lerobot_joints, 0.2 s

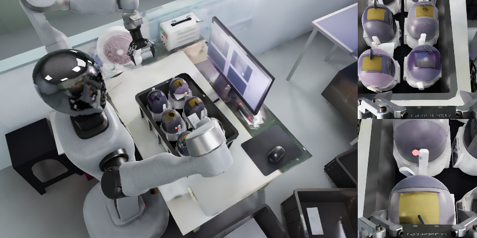R joints -111 -69 54 117 85 -8 -25, 354 -65 214, -2 37 -93, 100 6 0, 102. L joints 64 51 -12 -105 -70 -6 72, 334 342 408, 2 -37 -93, -100 -5 0, 101. Camera 32 -534 1346, 26 45 -85, 87 -49 0
{"right_j1.pos": -110.9, "right_j2.pos": -69.4, "right_j3.pos": 53.7, "right_j4.pos": 116.9, "right_j5.pos": 84.7, "right_j6.pos": -8.4, "right_j7.pos": -25.2, "right_grip.pos": 100, "left_j1.pos": 64.5, "left_j2.pos": 51.5, "left_j3.pos": -12.2, "left_j4.pos": -105.1, "left_j5.pos": -69.6, "left_j6.pos": -5.8, "left_j7.pos": 72.0, "left_grip.pos": 100}

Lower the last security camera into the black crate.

{"right_j1.pos": -105.5, "right_j2.pos": -68.3, "right_j3.pos": 54.4, "right_j4.pos": 118.4, "right_j5.pos": 86.2, "right_j6.pos": -10.0, "right_j7.pos": -29.1, "right_grip.pos": 100, "left_j1.pos": 64.5, "left_j2.pos": 51.5, "left_j3.pos": -12.2, "left_j4.pos": -105.1, "left_j5.pos": -69.6, "left_j6.pos": -5.8, "left_j7.pos": 72.0, "left_grip.pos": 100}
